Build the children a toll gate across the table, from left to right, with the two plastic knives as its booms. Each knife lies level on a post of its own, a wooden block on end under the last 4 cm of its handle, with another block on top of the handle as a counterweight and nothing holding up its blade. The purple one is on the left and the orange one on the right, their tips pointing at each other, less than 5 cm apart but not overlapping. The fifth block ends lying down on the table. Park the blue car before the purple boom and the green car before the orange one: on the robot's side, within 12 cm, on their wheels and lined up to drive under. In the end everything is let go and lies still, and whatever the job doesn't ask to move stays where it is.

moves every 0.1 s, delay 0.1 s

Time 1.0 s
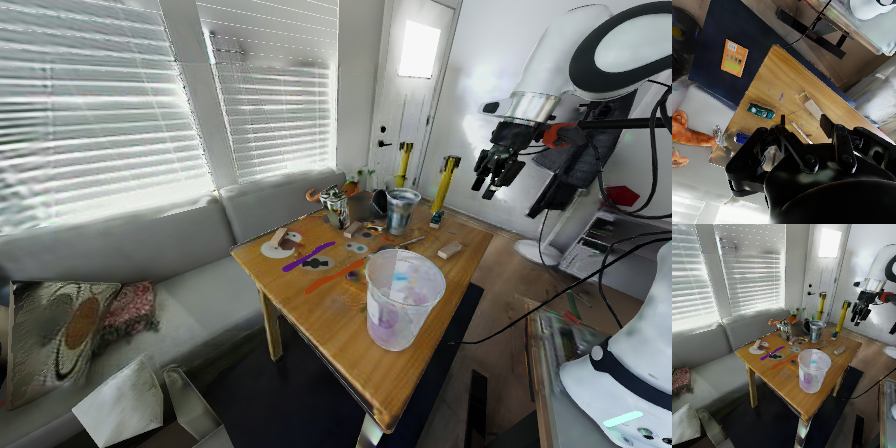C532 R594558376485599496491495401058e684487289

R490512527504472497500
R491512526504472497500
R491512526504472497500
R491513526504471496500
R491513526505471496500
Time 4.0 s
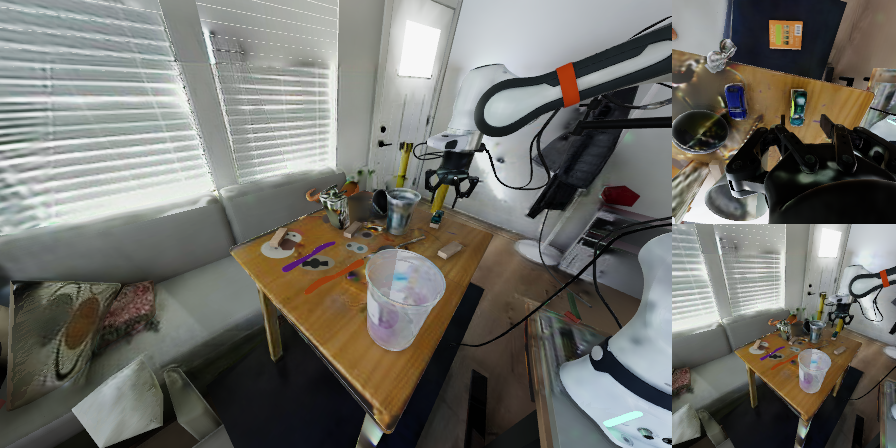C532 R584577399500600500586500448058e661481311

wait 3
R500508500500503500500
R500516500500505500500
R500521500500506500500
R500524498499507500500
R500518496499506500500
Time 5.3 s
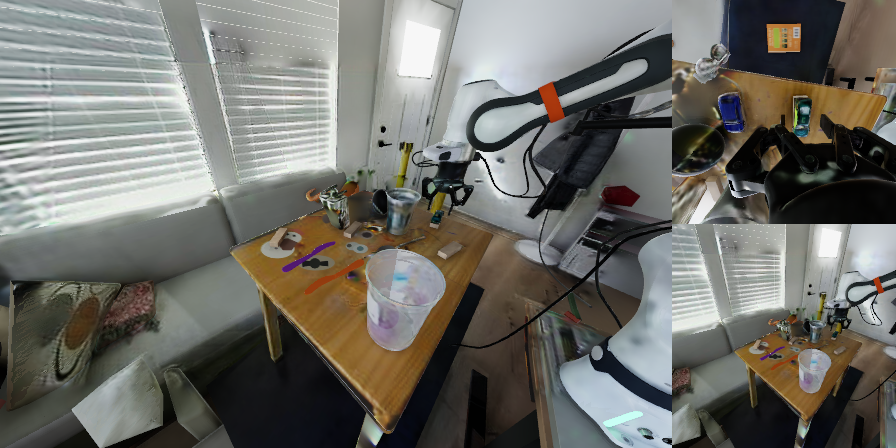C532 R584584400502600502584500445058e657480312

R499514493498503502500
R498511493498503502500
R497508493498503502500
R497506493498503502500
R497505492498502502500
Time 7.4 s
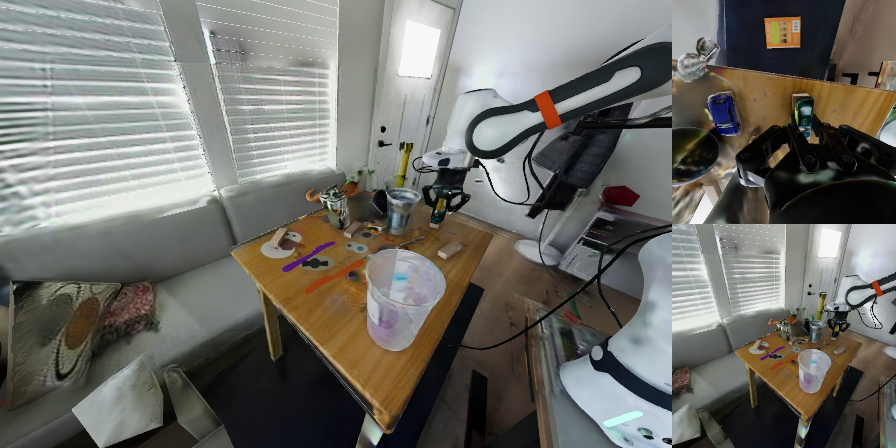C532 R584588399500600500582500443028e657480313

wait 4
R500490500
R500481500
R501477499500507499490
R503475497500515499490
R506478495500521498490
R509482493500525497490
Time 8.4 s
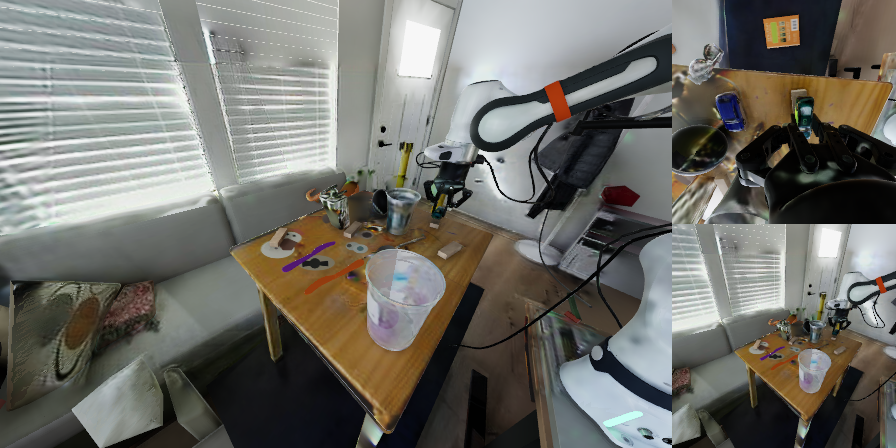C532 R583583398498600500577502436028e660480311

R511488491500526497490
R513493489500526497490
R514498487500526497490
R515501486500526496490
R515503485500527496490
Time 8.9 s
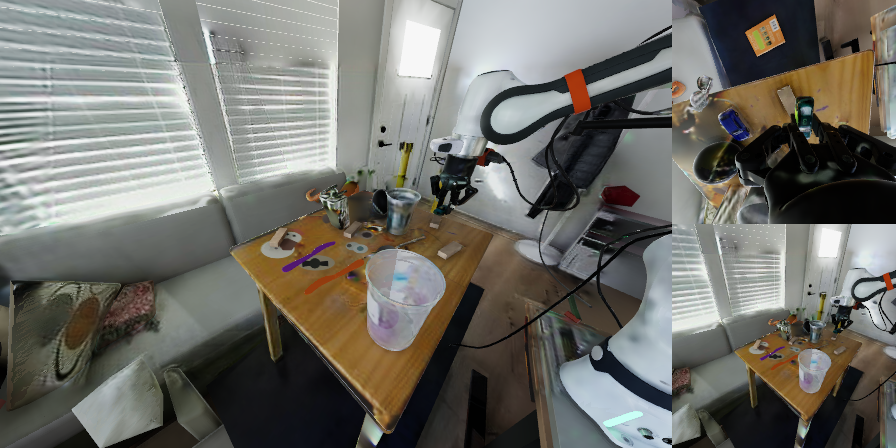C532 R585580394497600500551501414028e664480308

R515504486500527496490
R514504486500527497490
R514505487501526497490
R514505487501526497490
R514505488501526497490
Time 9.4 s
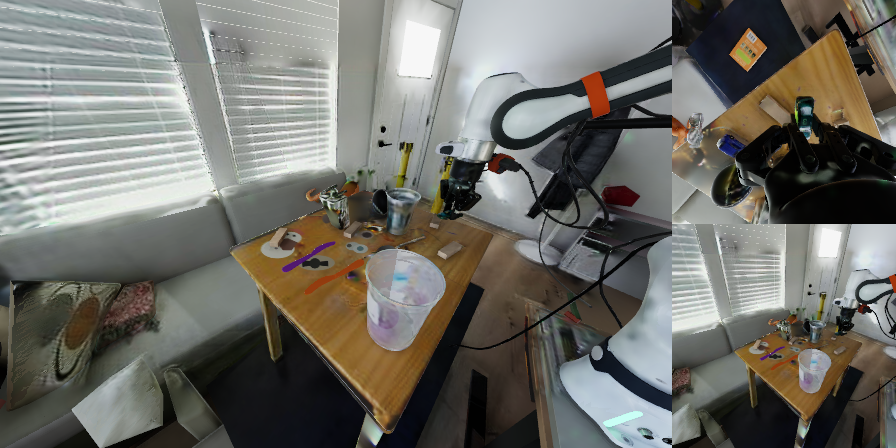C532 R587581388498600499518499402028e667481304

R513506489501526498490
R512506490502527498490
R512507490502527498490
R511508490502527498490
R511508490502526498490
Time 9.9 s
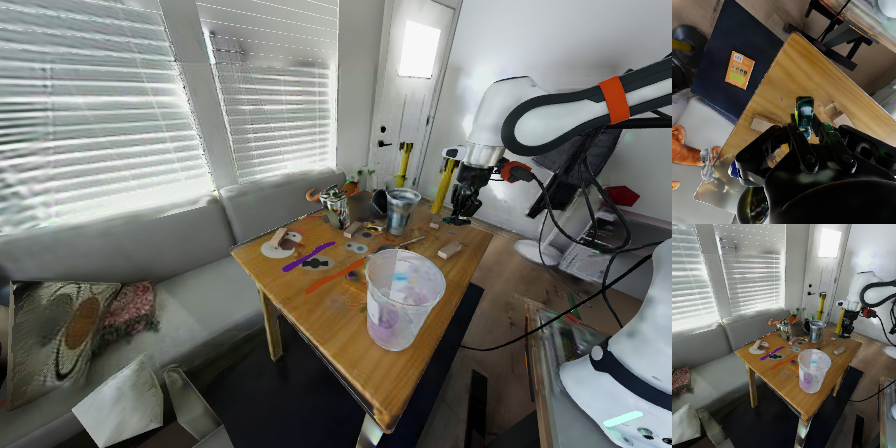C532 R590583383498600498483498401028e670481300

R510509491502526498490
R510510491502526498490
R509511492501527498490
R508509495501519498490
R506509498501511498490
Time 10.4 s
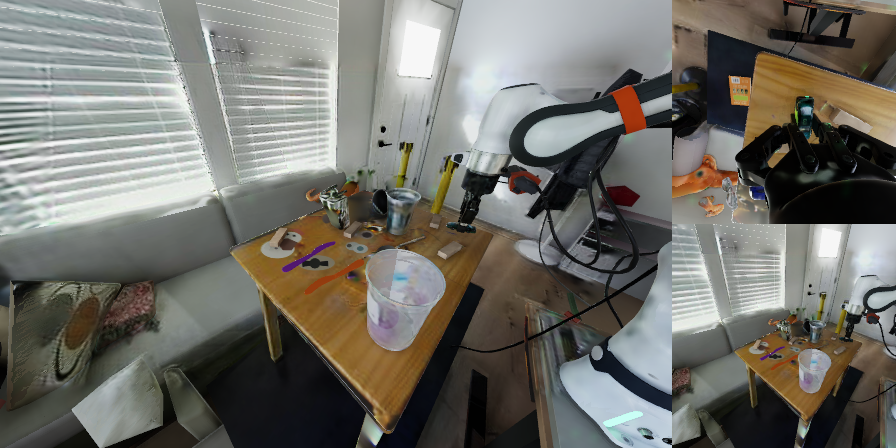C532 R593586379499600499451499413028e671482296

R504509500501505499490
R503510501501503499490
R503511501
R503512501
R503512502501501498490
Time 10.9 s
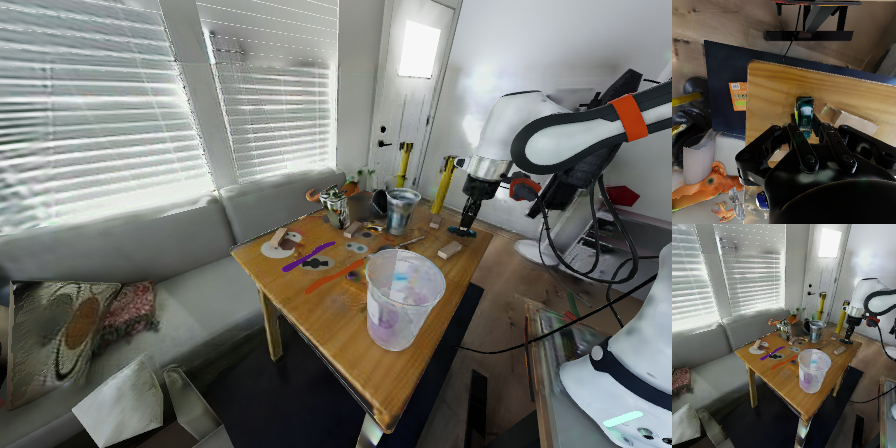C532 R593589378499600499445499416028e671482295

R503510503
R503507504
R503505504
R502504505
R502504505
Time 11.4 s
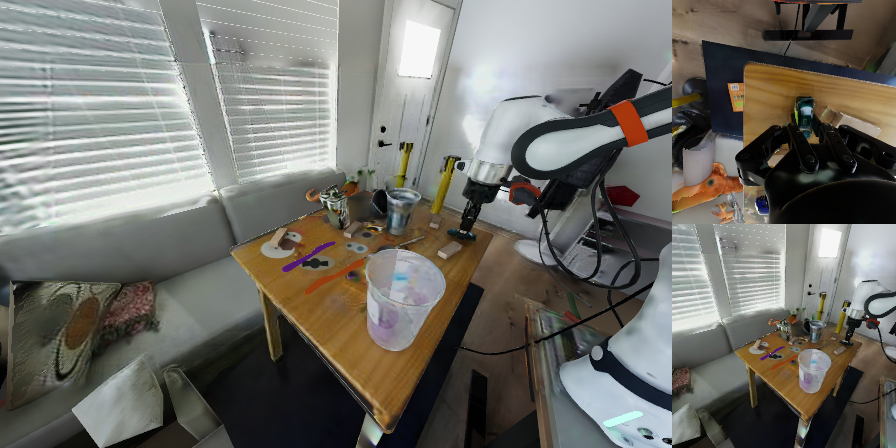C532 R594591377498600500444499417028e671482295

R502504505
R502503505
R502503504
R501501504
R501500503
R501500502
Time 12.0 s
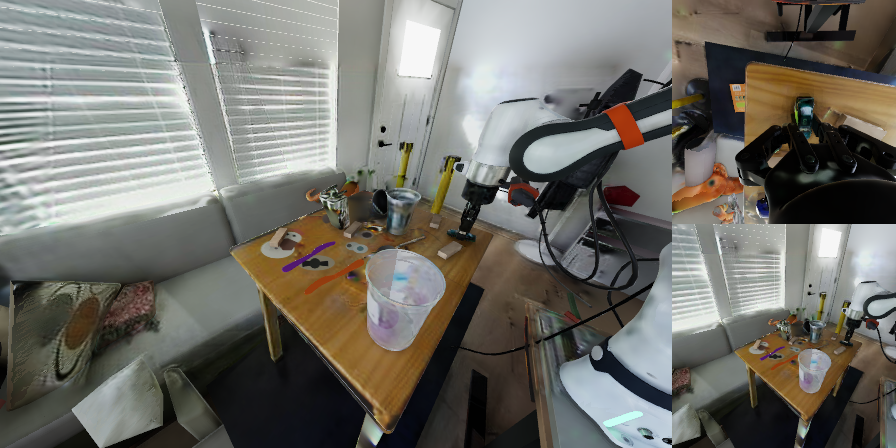C532 R594592378500600500444500417028e670481296

hold
hold
hold
hold
hold
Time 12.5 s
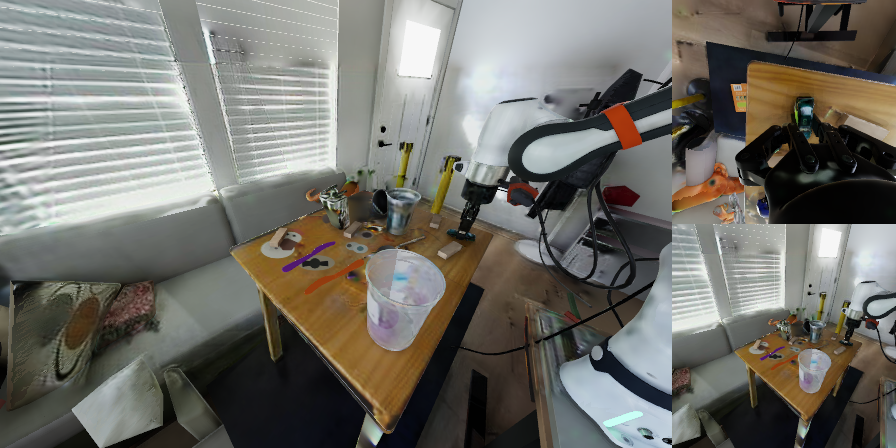C532 R594592379500600501444501417028e670481296

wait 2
R500500500499501500525
R500500500499501500525
R500500499499500500525
R500499499500500500517
R499498499500500501508
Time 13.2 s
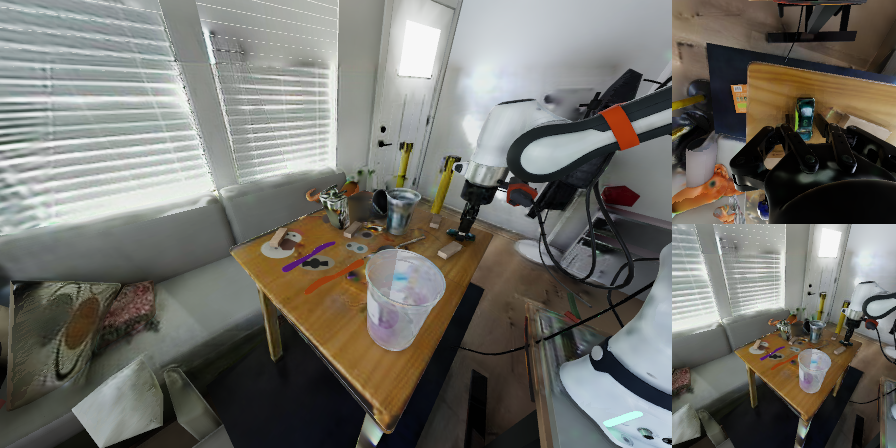C532 R594593379501600500444501417049e669481297

R499497499
R499497499
R500498499
R500498498
R500499498
R500499498
R500499498
R500488498
R500477498
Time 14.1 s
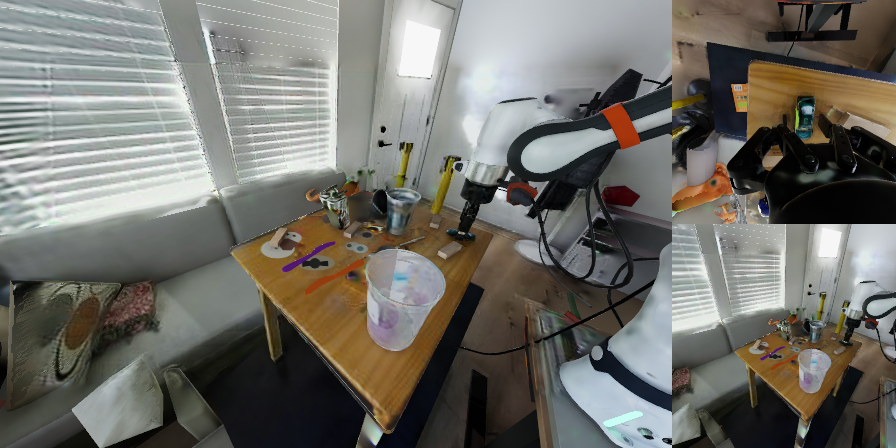C532 R594592379500600501444501417054e670481296

R499473500496506499500
R497472503492512499500
R495478506488518498500
R493485509486521498500
R492493514484523497500
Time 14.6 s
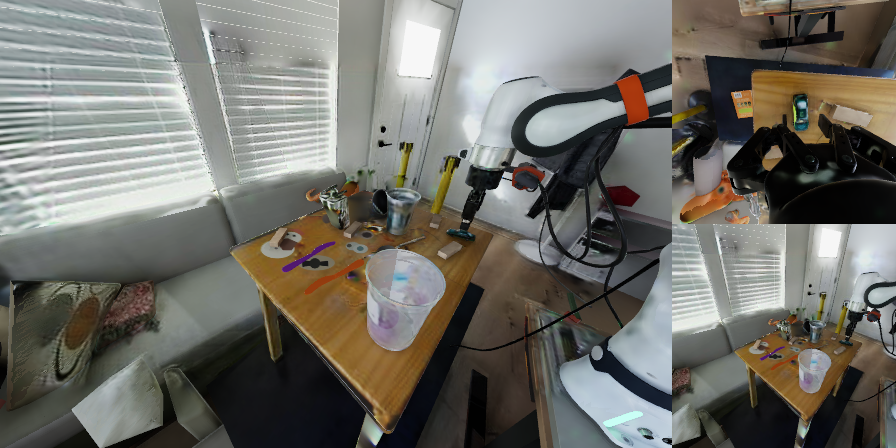C532 R595582379500600494435495424054e670481296

R492498518484524496500
R491501520483525495500
R490503521483525495500
R490503521483525495500
R490503521484524495500
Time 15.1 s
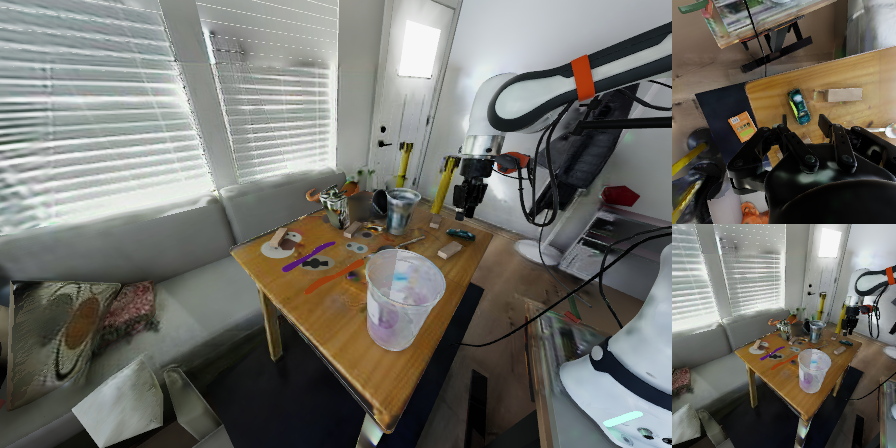C532 R594579382497597475415484449054e661480304

R490503521484524495500
R489503521484524495500
R489503521483525495500
R489504522483525495500
R490505522483525495500
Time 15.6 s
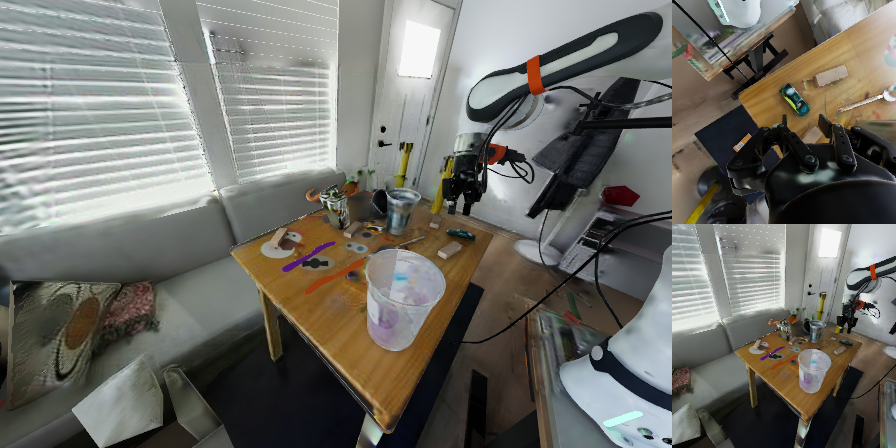C532 R592579387490590458404481481054e650480313

R490506523484524495500
R490506522484524495500
R489506522484524496500
R489506521483525496500
R490507522483525496500
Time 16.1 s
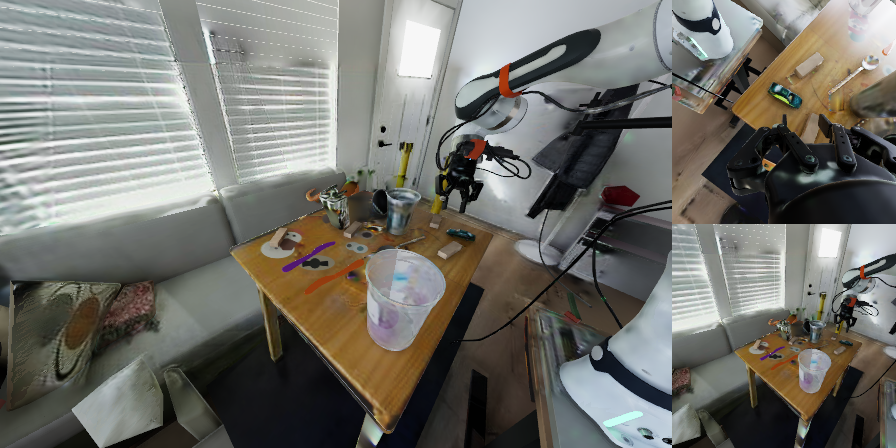C532 R590579393479582446402484515054e641483323

R491507521484523496500
R492508519486521496500
R492507517488518496500
R492507515488517496500
R491506515488516497500
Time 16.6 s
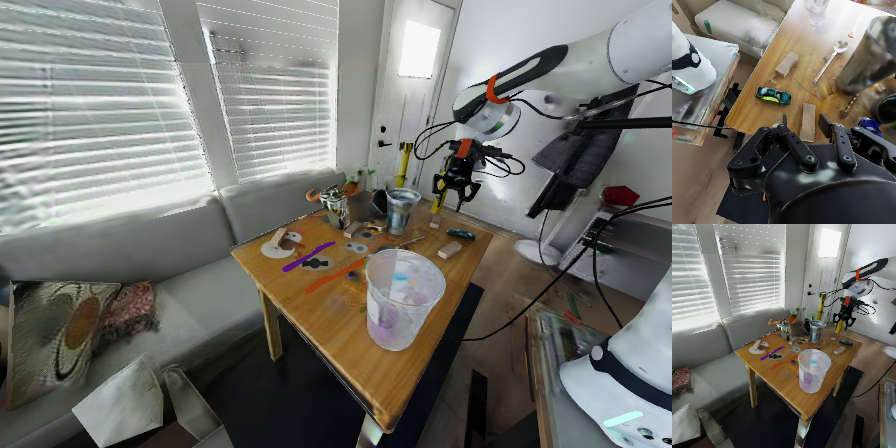C532 R589580398466573441410492542054e636487330

R492506515488516497500
R494506513491512498500
R495506510494508498500
R495505507496504499500
R495504505497503499500
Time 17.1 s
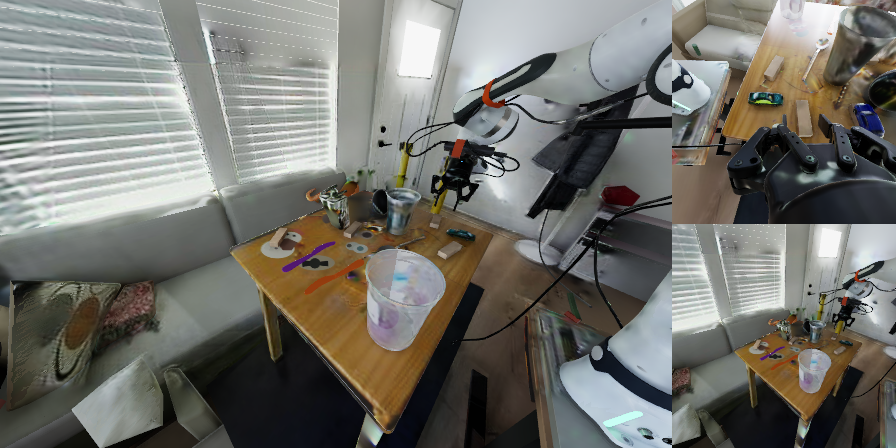C532 R588580401459568439417498555054e634489334

R495504505498502499500
R495504505498502499500
R496504504
R498504503
R499503502
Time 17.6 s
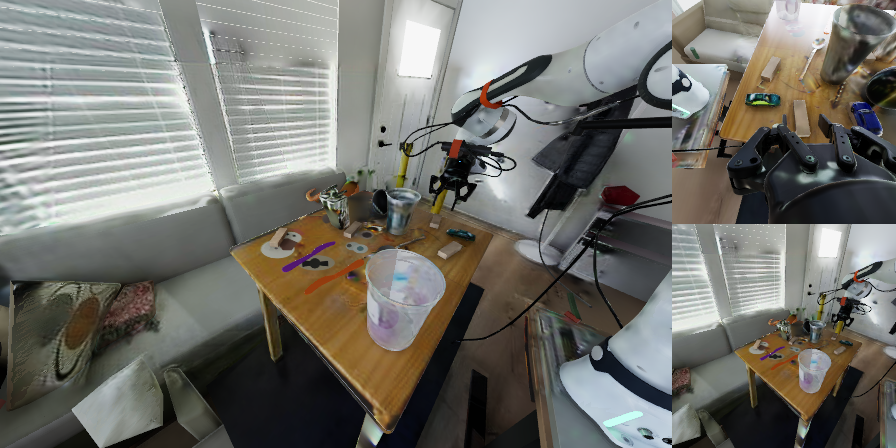C532 R587581402458567439418500557054e633489335

hold
hold
R501498499
R501498499
R500498499
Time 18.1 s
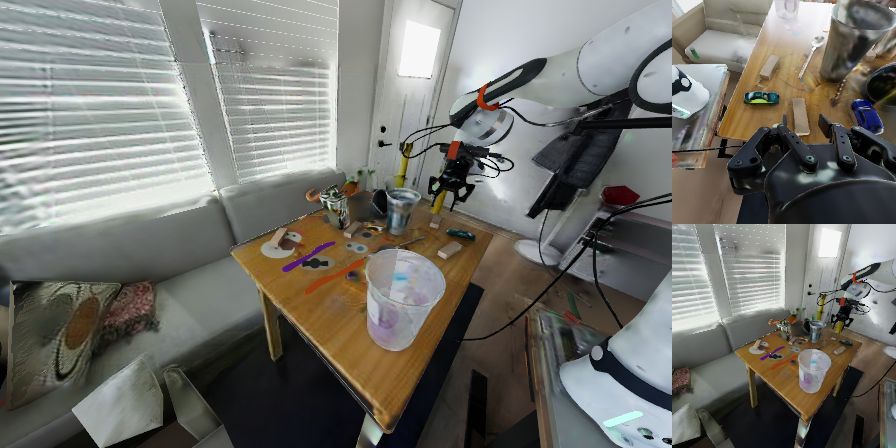C532 R587581403458567439418501557054e632490336

R500499498
R500499498
R500499498
R500499498
R500499498
R497505496500498500500
R495510494500496500500
R493514493500495500500
R492517493500494500500
R495519495500495500500
R497520497501496500500
R499520499501497500500
